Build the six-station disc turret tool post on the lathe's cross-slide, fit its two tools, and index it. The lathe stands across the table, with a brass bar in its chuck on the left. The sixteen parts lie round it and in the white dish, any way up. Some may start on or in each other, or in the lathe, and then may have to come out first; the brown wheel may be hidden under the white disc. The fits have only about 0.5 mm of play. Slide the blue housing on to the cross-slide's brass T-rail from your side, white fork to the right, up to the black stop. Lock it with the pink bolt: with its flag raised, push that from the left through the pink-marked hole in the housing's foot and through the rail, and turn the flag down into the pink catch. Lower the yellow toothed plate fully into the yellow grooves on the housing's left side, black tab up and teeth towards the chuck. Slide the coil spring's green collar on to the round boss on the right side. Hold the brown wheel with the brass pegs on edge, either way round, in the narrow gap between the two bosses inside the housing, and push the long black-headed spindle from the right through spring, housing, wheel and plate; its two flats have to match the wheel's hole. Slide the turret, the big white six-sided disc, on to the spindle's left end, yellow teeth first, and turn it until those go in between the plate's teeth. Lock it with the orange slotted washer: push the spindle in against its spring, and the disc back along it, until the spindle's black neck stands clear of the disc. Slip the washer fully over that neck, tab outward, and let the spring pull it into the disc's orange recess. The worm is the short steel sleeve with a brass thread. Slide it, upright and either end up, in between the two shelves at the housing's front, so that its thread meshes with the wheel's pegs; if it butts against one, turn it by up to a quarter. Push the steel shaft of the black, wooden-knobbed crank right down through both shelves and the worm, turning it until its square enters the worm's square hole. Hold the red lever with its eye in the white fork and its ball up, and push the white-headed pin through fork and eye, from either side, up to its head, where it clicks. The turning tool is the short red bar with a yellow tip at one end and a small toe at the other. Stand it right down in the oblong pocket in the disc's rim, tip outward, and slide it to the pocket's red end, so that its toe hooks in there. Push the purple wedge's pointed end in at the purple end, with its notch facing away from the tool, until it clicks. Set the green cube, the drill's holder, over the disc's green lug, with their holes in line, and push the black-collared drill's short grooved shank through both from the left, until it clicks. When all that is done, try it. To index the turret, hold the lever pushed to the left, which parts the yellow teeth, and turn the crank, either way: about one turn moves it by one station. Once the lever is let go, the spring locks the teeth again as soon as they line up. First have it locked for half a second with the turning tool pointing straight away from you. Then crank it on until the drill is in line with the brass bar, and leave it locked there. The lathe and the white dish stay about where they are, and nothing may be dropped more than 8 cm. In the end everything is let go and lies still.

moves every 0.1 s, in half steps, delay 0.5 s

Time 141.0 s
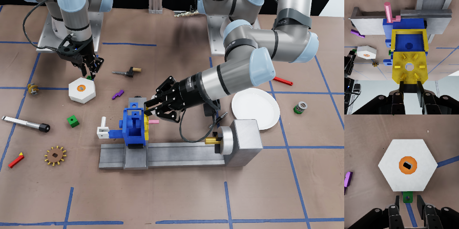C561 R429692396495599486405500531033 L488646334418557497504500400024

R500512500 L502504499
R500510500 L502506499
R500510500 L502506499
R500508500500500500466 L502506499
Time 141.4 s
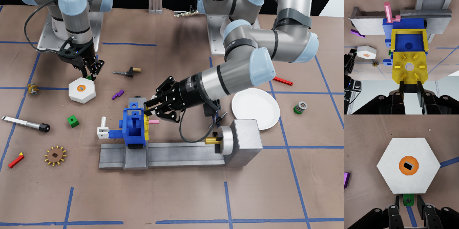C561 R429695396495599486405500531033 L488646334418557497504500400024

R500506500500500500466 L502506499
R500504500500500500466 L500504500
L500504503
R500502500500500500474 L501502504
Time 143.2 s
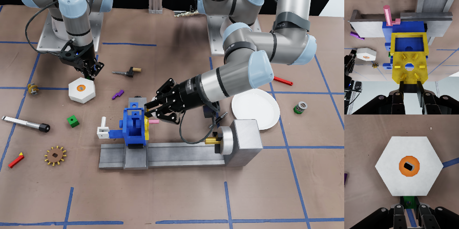C561 R429696396495599486405500531019 L488649334418557497504500400024

R502464499 L500518500
R503458498 L500520500
R508456497504502495490 L500522500
R513456497507504492490 L500522500
R520456497510504490490 L500522500
R522458499513506490490 L500522500
R529462498516506488490 L500522500
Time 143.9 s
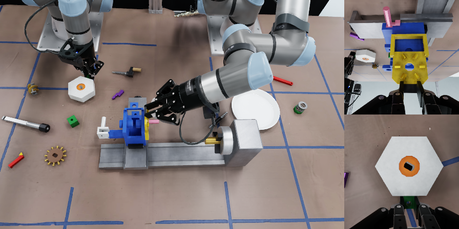C561 R429694396495599486405500532019 L488650334418557497504500400024

R533464497519508485490 L500522500
R538468496521508484490 L500524500
R539470498521508484490 L500522500
R540472497522510483490 L500520500
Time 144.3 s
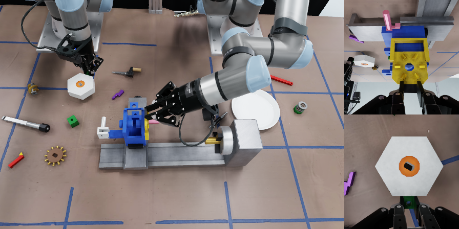C561 R431689396498599489406502533019 L488653334418557497504500400024

R542472498524510482490 L500516500
R543472497524510479490 L500512500
R540472497523510480490 L500510500
R542472498523510480490 L500508500
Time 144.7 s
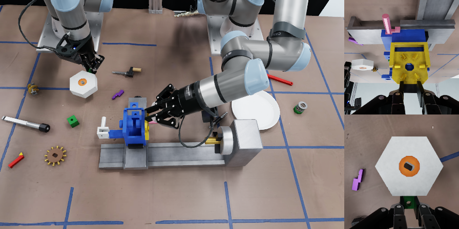C561 R435685396504600497407504536019 L488656334418557497504500400024

R542472498524510482490 L500508500
R543472497525510480490 L500508500
R543474497524510482490 L500506500
R543474497525510480490 L500506500
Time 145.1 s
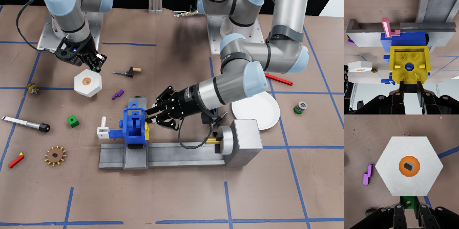C561 R440682396511599507409508540019 L488658334418557497504500400024

R543474497525512480490 L500504500
R545474496525512480490
R542476495524510482490
R543476497525510480490
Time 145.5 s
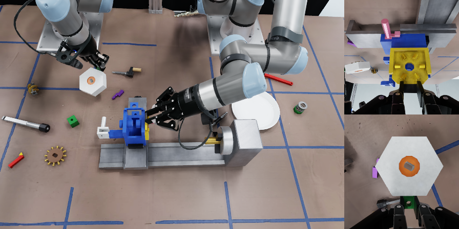C561 R444679396519597516411510545019 L488659334418557497504500400024

R545478496525510480490
R546478497527512479490
R543480497524510482490
R545482496525510480490
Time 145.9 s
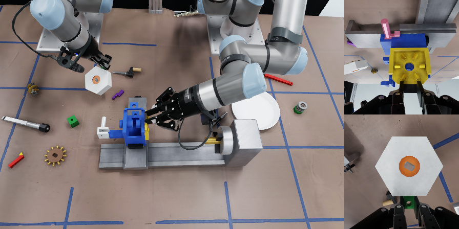C561 R450676396528593525414512550019 L488659334418557497504500400024

R545482496525510480490
R546484495527512479490
R542486495524510482490
R542486495525512480490
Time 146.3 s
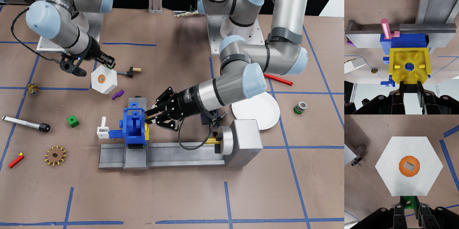C561 R455673396536587534417513555019 L488659334418557497504500400024

R545486496525512480490
R548486496527512479490
R542488495524510482490
R542490495524510482490
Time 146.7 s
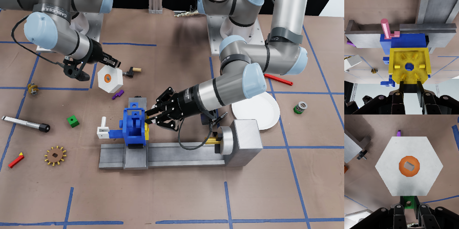C561 R460671396545579541421514560019 L488659334418557497504500400024

R544492494525510480490
R546494495527512479490
R542494495523510480490
R542496495524510479490
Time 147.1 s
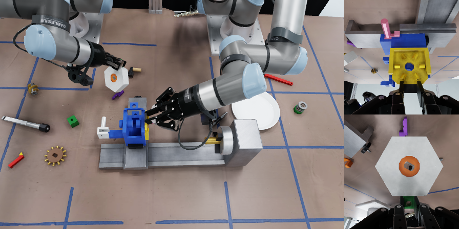C561 R465670396553571547425513565019 L488659334418557497504500400024

R545496496524510479490
R548498496527512479490
R540498497524510482490
R542498495524510482490
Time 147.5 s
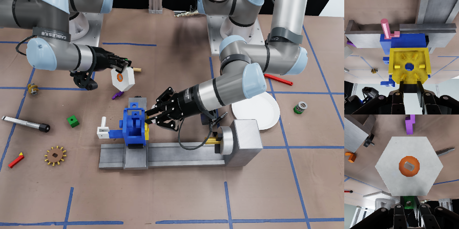C561 R470669396560561552429512569019 L488659334418557497504500400024

R544498494525510480490
R545498496525510480490
R542498495524510482490
R539500495522510483490
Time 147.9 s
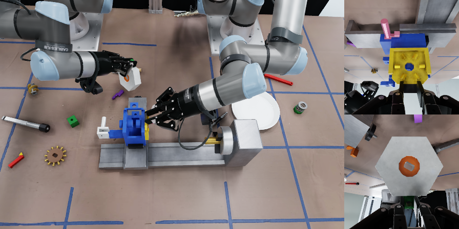C561 R476669396567550555433510573019 L488659333418557497504500400024

R538500496521510484490
R535500496521508484490
R535500496519508485490
R532500496517508487490
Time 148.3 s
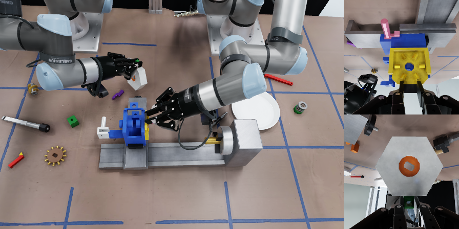C561 R481668395573539556437508577019 L488659333418557497504500400024

R526500495514506489490
R522504496513506490490
R519506495511504491490
R518508497510504493490
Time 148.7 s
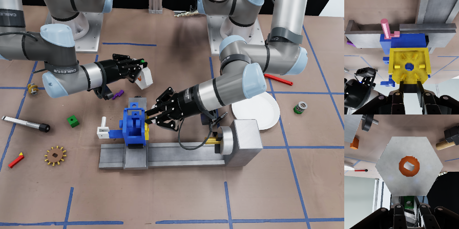C561 R485668395577528557440505580019 L488659333418557497504500400024

R516510498510504493490
R513510497508504494490
R513508497508504494490
R512508499506502495490
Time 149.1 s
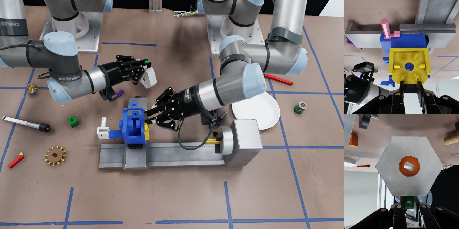C561 R488668395580521556442503581019 L488659333418557497504500400024

R510506497505502496490
R508508497
R506508498
R503508498
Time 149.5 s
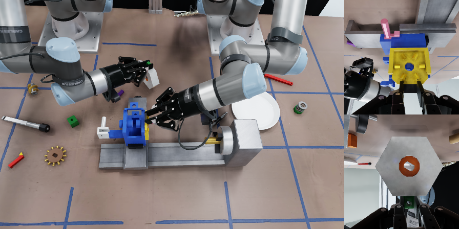C561 R490669395581517556443501582019 L488659333418557497504500400024

R503508498
R502510499
R502510499
R502510499
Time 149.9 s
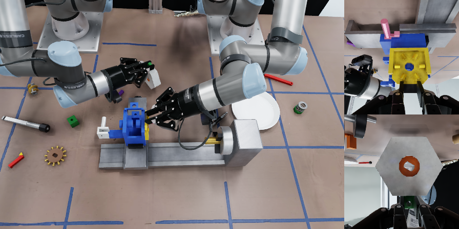C561 R491670395582515555444500583019 L488659333418557497504500400024

R502510499
R502510499
R502510499
R502510499
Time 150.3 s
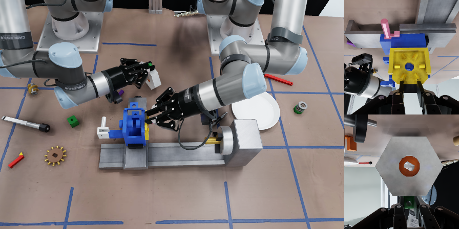C561 R491671395582515555444500583019 L488659333418557497504500400024

R502508499
R502506499
R502504499
hold
